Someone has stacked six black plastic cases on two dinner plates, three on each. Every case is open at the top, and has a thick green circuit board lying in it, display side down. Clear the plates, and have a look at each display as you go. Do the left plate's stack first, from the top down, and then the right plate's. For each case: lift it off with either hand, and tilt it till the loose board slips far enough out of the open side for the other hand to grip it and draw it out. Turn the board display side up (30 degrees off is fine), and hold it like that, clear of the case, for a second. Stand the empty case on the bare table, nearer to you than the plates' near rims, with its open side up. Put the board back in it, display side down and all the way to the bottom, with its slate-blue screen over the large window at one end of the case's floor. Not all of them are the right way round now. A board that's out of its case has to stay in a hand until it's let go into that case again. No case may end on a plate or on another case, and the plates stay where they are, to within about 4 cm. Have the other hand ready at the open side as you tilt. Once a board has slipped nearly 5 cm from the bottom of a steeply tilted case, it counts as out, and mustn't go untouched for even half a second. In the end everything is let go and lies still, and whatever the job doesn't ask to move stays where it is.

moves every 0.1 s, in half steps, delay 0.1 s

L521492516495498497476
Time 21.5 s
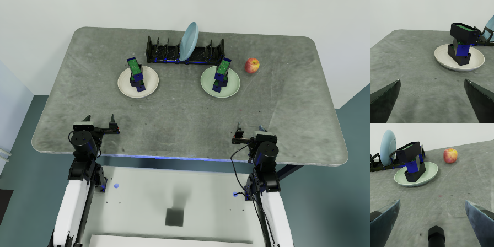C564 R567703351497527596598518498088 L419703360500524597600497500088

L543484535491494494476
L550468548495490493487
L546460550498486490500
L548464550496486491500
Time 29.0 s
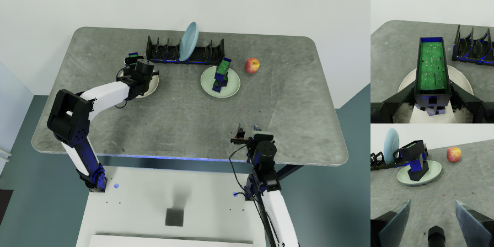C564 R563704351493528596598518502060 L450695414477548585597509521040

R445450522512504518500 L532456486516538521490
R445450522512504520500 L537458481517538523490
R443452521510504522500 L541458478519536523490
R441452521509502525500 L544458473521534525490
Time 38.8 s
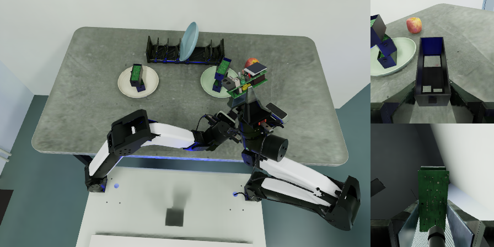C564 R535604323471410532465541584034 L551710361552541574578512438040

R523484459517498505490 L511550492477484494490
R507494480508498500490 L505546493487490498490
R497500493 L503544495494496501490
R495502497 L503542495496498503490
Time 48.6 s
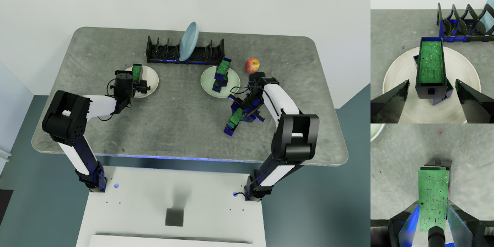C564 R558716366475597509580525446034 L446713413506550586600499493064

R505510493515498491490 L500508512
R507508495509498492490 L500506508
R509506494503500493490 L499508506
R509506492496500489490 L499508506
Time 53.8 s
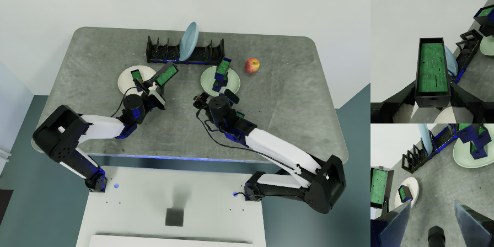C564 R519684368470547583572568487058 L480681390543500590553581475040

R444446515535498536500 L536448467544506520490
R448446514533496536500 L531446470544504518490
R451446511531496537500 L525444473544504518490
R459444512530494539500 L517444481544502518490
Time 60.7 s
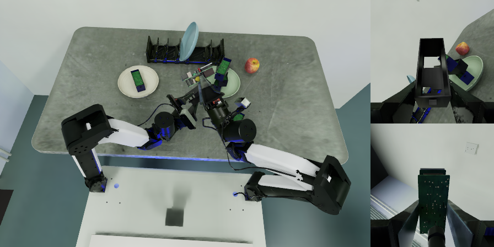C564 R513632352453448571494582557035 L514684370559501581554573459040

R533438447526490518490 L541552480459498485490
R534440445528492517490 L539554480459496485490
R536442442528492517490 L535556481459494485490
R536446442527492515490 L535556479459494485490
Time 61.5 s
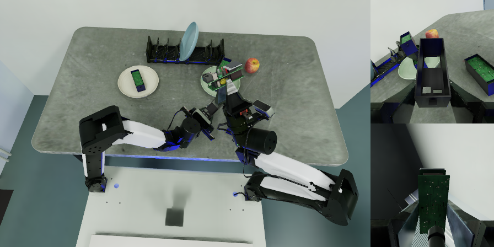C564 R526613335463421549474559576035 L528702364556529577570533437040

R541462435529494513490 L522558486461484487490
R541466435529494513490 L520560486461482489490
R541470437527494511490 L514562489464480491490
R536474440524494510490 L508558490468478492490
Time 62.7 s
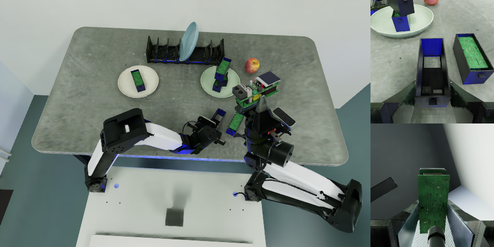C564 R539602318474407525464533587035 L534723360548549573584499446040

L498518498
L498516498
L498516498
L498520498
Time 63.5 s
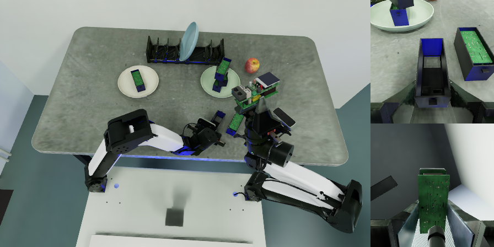C564 R539603317473407524464533587035 L534727360547550573584498446040

L496510499
L496510499
L496508499
L498504498
hold
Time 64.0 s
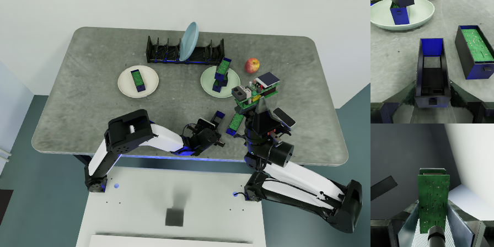C564 R539603317473407524464533587035 L534727360547550573585499447040

hold
R497524519492504487490 L498502500500502502525
R494546536483506477490 L498502500500502502525
R490562547476506470490 L500500500500500500521
R487564549474506468490
R487566549474506468490 L494474491
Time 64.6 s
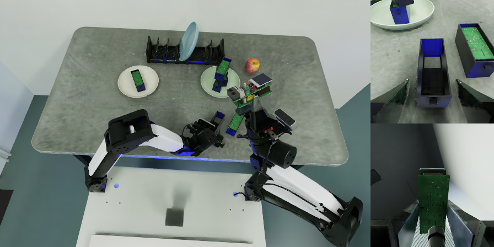C564 R538611323462414535474546585035 L534728360546550573584500446063

R488566547474506468490 L491448483
R492564544474506468490 L485430485500492498500
R494564542474506470490 L480432490500484500500
R494564542472506471490 L463446507498476502500
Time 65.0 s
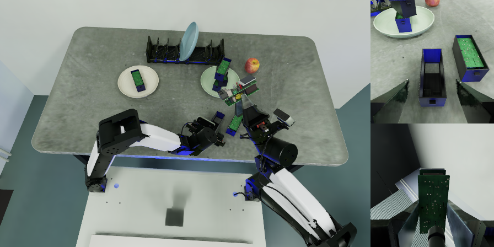C564 R536624332447432551490565576035 L532718358545550574585500448063

R493564540472506471490 L449456522498470500500
R495562540474506470490 L437470534498470500500
R497556537474508470490 L432480537498474500500
R500550533476508470490 L430486538498476500500
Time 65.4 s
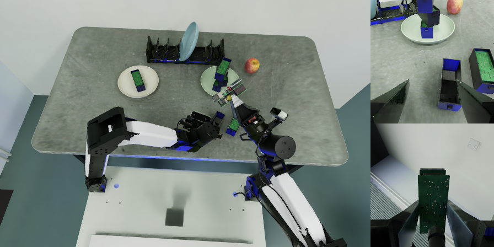C564 R534639341437457565507580560035 L523710361532550580593500463063

R500548531478508470490 L432490537500478500500
R500550533478508470490 L431492535500480500500
R500548533476508470490 L433494535500482500500
R502546530476508470490 L434496537500482500500
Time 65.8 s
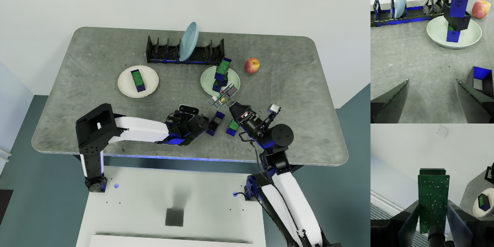C564 R533651347433485573525587542035 L510709368521551583597500475063

R502546530478508472490 L434498537500482500500
R504546530478508472490 L434498537500484500500
R504544532476508472490 L434498537502484498500
R504538530476508472490 L436500537502484498500
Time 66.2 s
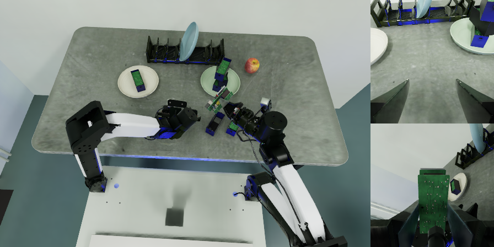C564 R532664352434513574542588522035 L497709375512551585599500486063

R504540530476506472490 L440502536500486498500
R506540529477506474490 L440502536500486498500
R506540529475506474490 L440502536500486500500
R506538529475506474490 L440504536500486500500
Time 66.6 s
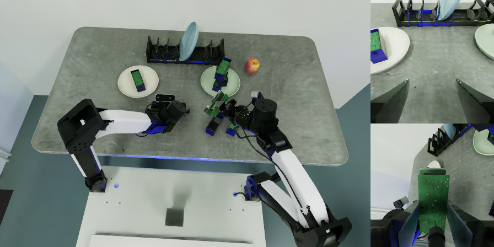C564 R532676356439541568557582501035 L485710382503551586600500497063

R505538528475506474490 L442506535500488498500
R505538528473506477490 L442508535500488498500
R503538528474504479490 L442506537502486500500
R503540526472504479490 L442508537502484500500
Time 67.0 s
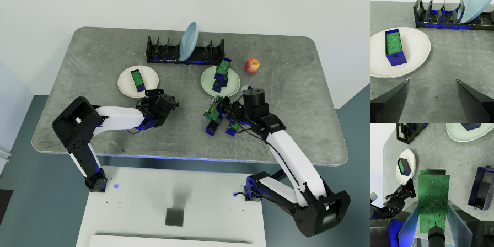C564 R532686359449565556569570482035 L473712389494551586600500507063

R504540524472504479490 L442510537500484500500
R504540524470504479490 L447514534500484500500
R504540522470504479490 L453514533500484500500
R504542520468504482490 L464512527500484498500
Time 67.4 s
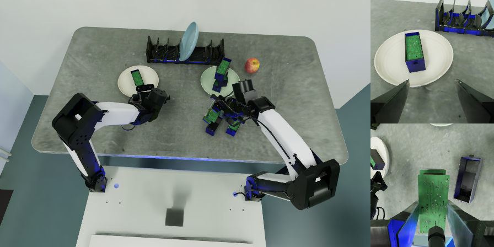C564 R532696361458582538576555466035 L462714396484550585598500519063

R505542517468504484490 L470508526502484498500
R505524515482504489490 L483504515502488498500
R507520513484504489490 L486504511502490500500
R505520515482504489490 L490502510502490500500
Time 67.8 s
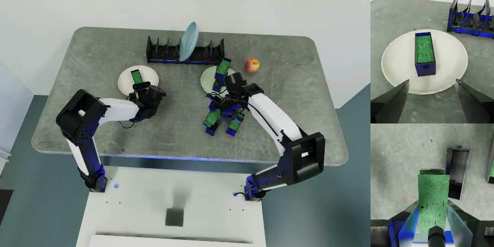C564 R532703361465592520580540456035 L457716400477551583596500526063

R505528515482504489490 L486502511500490500500
R506518511488504492490 L491500506500492500500
R507512513493504493490 L493500503
R505512513493504493490 L493500503502496500500
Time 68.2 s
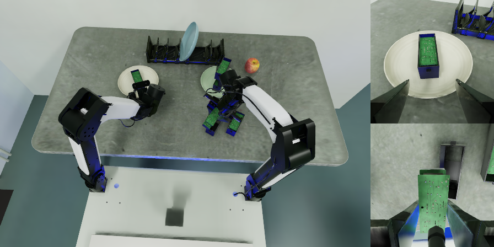C564 R532707361469595508582531451035 L455717401473550582595500531063

R507516513491504494490 L493500505502494500500
R506516511489504494490 L493500505502494500500
R506514511489504494490 L493500505
R504512509491502494490 L495500505500496498500
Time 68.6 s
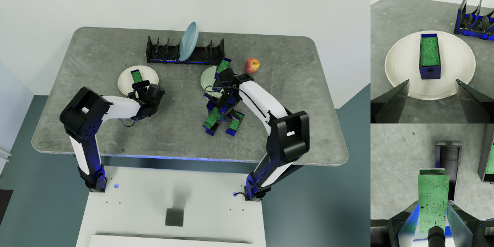C564 R533710362472596501582524447035 L454718402472550582595500533063

R504508509495502497490 L496498503
R504504509
R502500512
R502500512
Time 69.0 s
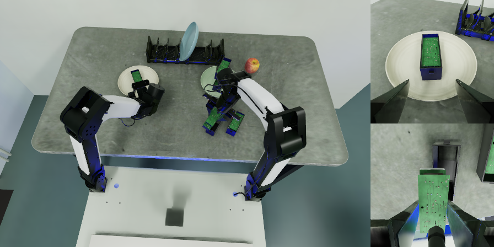C564 R533711362473596497582521446035 L454718402471550581594500534063

R502502510
R503502507
R503502506
R501500506
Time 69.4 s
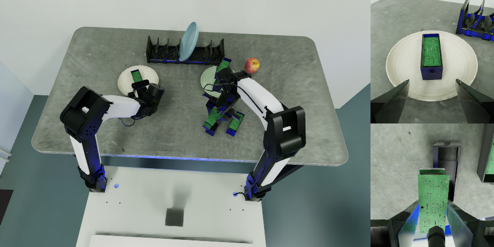C564 R533711362473596497581521446035 L454718402471550581594500534063

R501500504
hold
hold
hold
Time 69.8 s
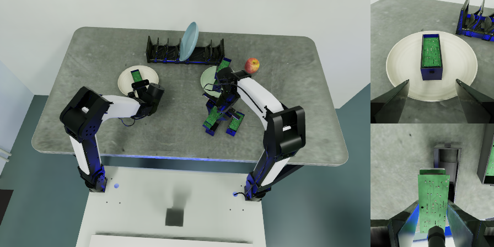C564 R533711363473596498581521446035 L454718402471550581594500534063

R515508505502500498490 L496508511
R530516511504500497490 L492514524
R530522511 L491520530500500500500
R517522505 L493522530
R507518503 L494522532
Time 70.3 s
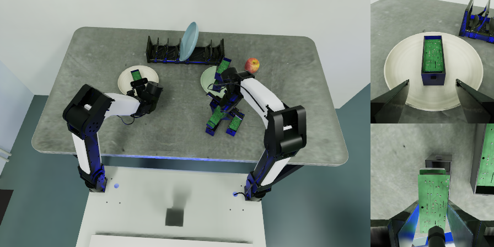C564 R537714365475597500581521445035 L452720406469550581593499536063

R505514503 L494522532500502502500
R505510505 L495520527
R505506507 L496516523
R505504507504498499490 L497514519
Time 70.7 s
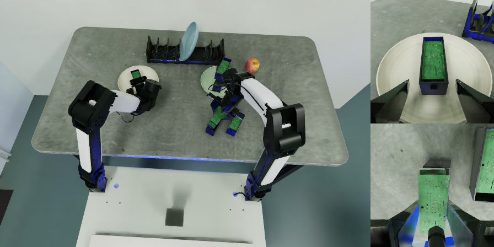C564 R538716366475597500581520445035 L450723412469550581593500536063

R505502505509498496490 L499514516
R504504499513498493490 L501512514
R505506495515498491490 L500512512
R507506493511498492490 L500510510
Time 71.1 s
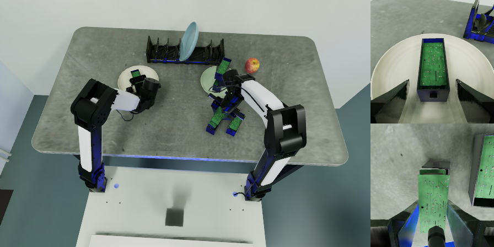C564 R539717367478597504582521447035 L449725415469549581593500536063

R509504494503498493490 L501510508
R509504494496500489490 L501508508
R507506493491500485490 L501510506
R503508495488500478490 L501508504
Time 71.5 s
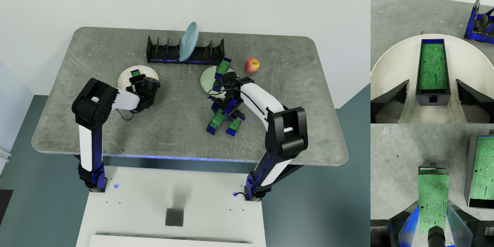C564 R541718366483598505583517448035 L448726416469549581593500536063

R501510496483500473490 L503508504
R501514496485500474490 L503506504
R503516495486500478490 L504506501
R505510493491500485490 L504506501
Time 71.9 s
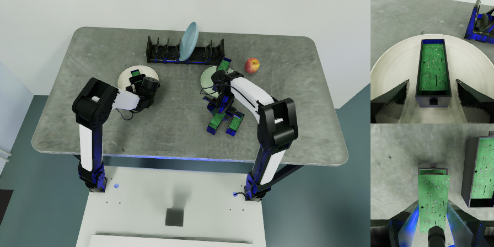C564 R540720367497600497585501448035 L448726417469549581593500536063

R505506495495500493490 L504506501
R503506495 L504504501
R503506495
R503504495
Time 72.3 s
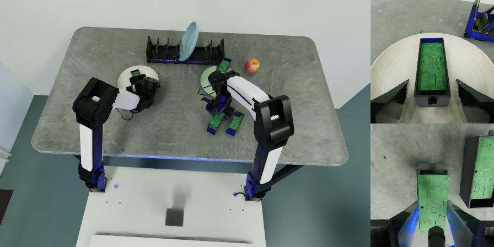C564 R540721366501600495585497448035 L448726417469550581594500535063

R503502495
R503502495
R503502495
R503502495
R503502495
R501502496
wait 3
R502500500500500500525 L500500500500500500460
R500500500500500500525 L500500498500500500460
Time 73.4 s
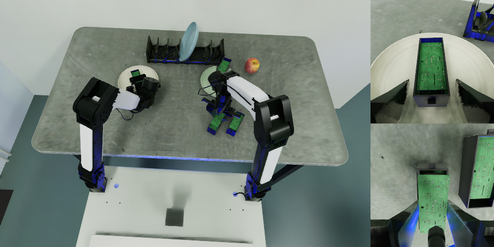C564 R540721366501600494585496448036 L448727417470550581594500535057

R500500500500500500521 L500500498500500500460
L500500500500500498460
L500500500500500498460
L500502498500500500460
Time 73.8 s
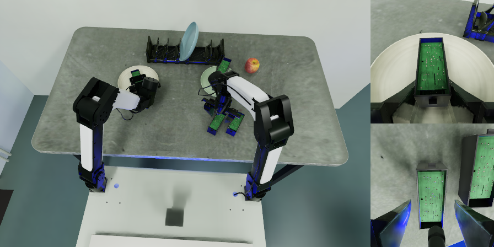C564 R540721366501600494585496448058 L448727417469550581594500535040

hold
R500470500 L500472500
R500442500 L500442500
R496434503517498503500 L502428500503512507490
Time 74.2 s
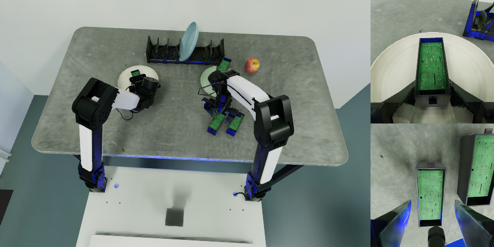C564 R540719366502600493585495448058 L448725416470551581594501534040

R494442503532498506500 L504428501507526515490
R489452504540496509500 L509440494508534521490
R484456511543498510500 L513442492511536524490
R476454513543498512500 L522440488515536524490
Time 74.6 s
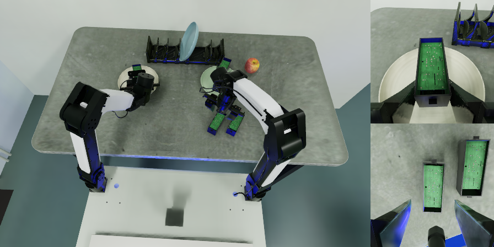C564 R539708365498599511586507450058 L450714415480548585598508518040

R470454514543498514500 L528438487517536523490
R466454515544498516500 L535440481519534525490
R464454515544498516500 L536440477521534525490
R460452516542500519500 L540442472521532527490
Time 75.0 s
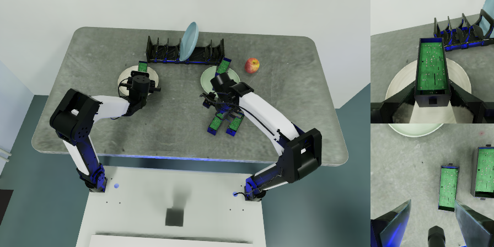C564 R534701365490593536586526456058 L455706411494540592597523496040

R456450516543500521500 L540440472523532526490
R454450517543500522500 L543442470525530526490
R452450517543500522500 L543444468527528523490
R450448517541500525500 L545444467529528523490
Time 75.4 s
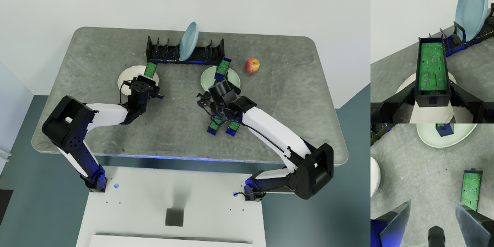C564 R527694366480580557582545466058 L463699404508530595589540479040

R450448515542502527500 L545442467531526525490
R452446515540502529500 L544442465531524525490
R452444515540500529500 L544444463533522524490
R452442517540500531500 L542444464535522524490
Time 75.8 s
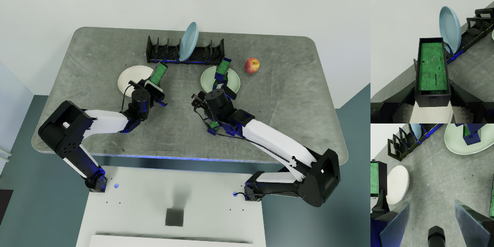C564 R518688367470562573575563478058 L472692397521518596576558472040

R454442515538500531500 L540444464535520524490
R456442514537500534500 L538442466537518522490
R458442514537500534500 L536442467537518522490
R462442513535498536500 L535444469539516521490
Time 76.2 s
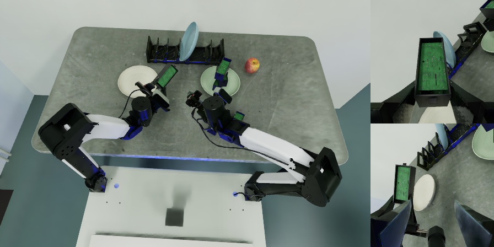C564 R510681369461539583563577493058 L480685390533505594561575475040

R466442513535498536500 L533446471539514521490
R470442512536498538500 L528446474541512521490
R472442511534496538500 L524446475541512521490
R478442512532496539500 L520444478543510521490
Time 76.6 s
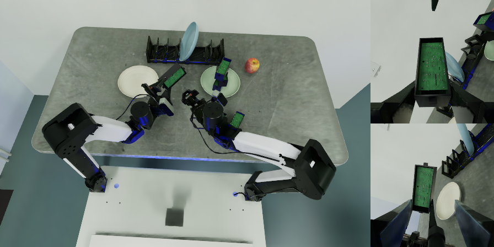C564 R504675371455515588546588508058 L486678385542491590546588487040

R483440509532496539500 L517444481543510521490
R491456504521496527500 L510454486535506514490
R496468499513496514500 L502462491528504509490
R497480496507496505500 L499468496522502506490
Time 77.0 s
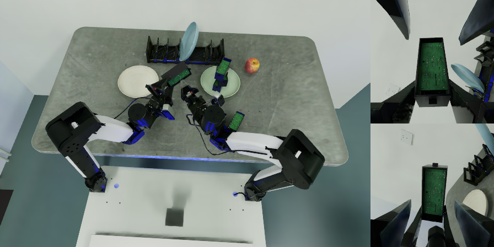C564 R502669373455495589530593521058 L490671382550479584534594504040

R495488497505496503500 L499468496522502506490
R495490497504496501500 L499470496519502505490
R495490497504496501500 L497474496514500499490
R498492498 L498480498507500497490
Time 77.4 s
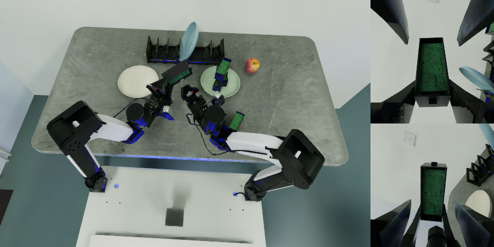C564 R502668373454493589529593522058 L490669381552474581528595513040

R500494500 L496484499505500495490
R500496500 L498484498503500495490
L496484499503498495490
L496484501
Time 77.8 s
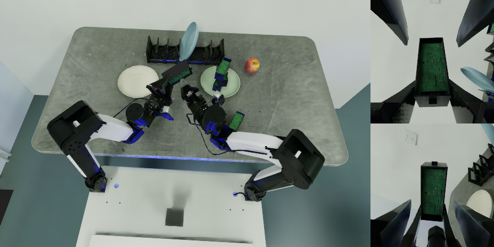C564 R502667373453492588528593523058 L490668381553473581528595514040

L498486500
L498490500
L498494500
hold
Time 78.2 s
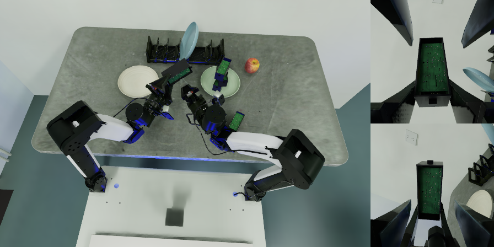C564 R502667373453492588528593523058 L490667381552471580530594515040

hold
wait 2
R495498507
R490498512
R489498516
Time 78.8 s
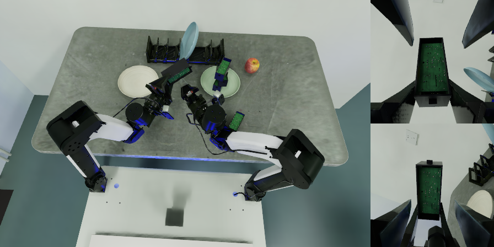C564 R501667374453492588528593524058 L490666381552471580530594515040

R494498511
R494498511 L500502500514494520490
R492500514 L500502500526486540490
R490500514498498500500 L500502500534480553490
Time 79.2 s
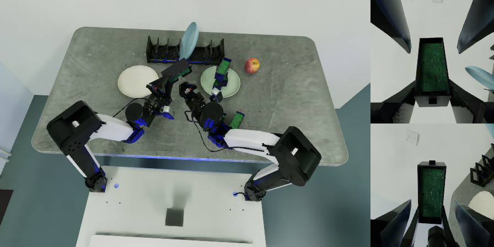C564 R500666376453492588528593524058 L490666381551470580523595520040

R492500514 L500502500532480553490
R494502509 L500502500544474571490
R497506505 L500504500555466589490
R498504502 L500504500541476566490
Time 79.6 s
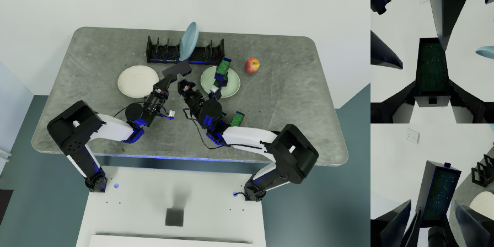C564 R499666377453491588528593524058 L490666381551470581483588543040

R498504502 L500504500518488531490
R498502502 L502506500504498509490
L502508500
L504506499475516466490
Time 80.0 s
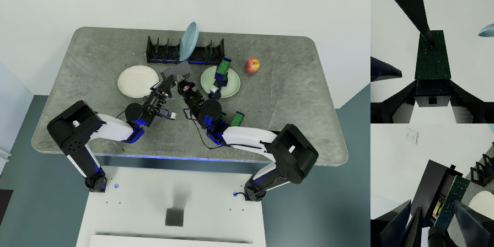C564 R499666377452492588528593523058 L490665381550470581462577552040

L504506499452530428490
L506506497437542404490
L507502495433546394490
L509500494456532431490
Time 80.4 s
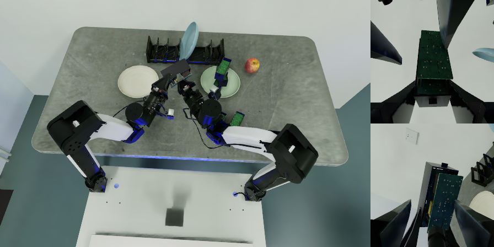C564 R499666378453492588528593523058 L489666382550471582506595530040

L507502495480518467490
L500504500494504491490
hold
hold
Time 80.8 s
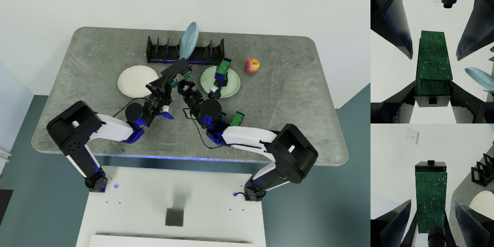C564 R498666378452492588528593523058 L490666381552470580529594516040

hold
R500502500500500500460
R500502500500502500460
R500500500500502500460
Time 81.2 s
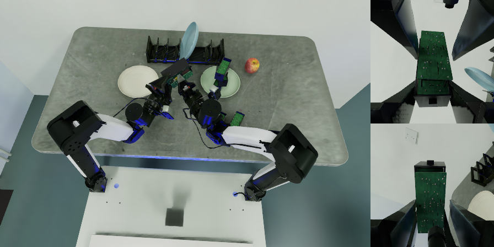C564 R498666378452492588528593523040 L490666381552470580529594516040

R502502500500502500466
R502502502500502500466
R500502500500500500466
R506502489
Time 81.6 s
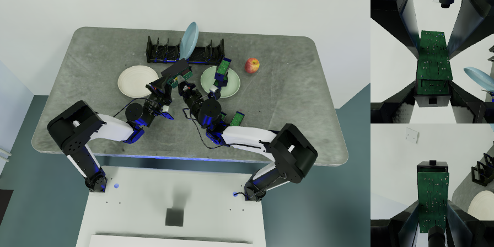C564 R498666378452492588527593524034 L490667381552471580529594516040

R512502477
R523502459
R527502446
R525478450505498505490
